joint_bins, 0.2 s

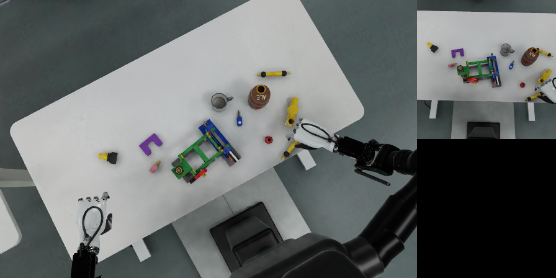R joints 57 -63 -27 95 -99 -40 1, 315 -273 52, -11 65 -75, 91 38 20, 26, tips -67 134 179, -67 175 195, -65 125 143, -84 131 131, -103 137 120. L joints -144 77 73 -94 76 0 -17, 416 345 255, 3 -38 -92, 92 -35 18, 45, tips 38 107 195, 41 183 210, 45 124 155, 66 127 146, 87 134 139. Camera 343 54 1395, 9 -5 -99, -48 -88 0

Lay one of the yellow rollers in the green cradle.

118 133 124 129 115 117 114 92 128 128 128 128 128 128 128 128 128 128 128 128 128 128 128 128 128 128 128 128 128 128 136 128 128 128 128 128 128 128 128 128 128 128 128 128 128 128
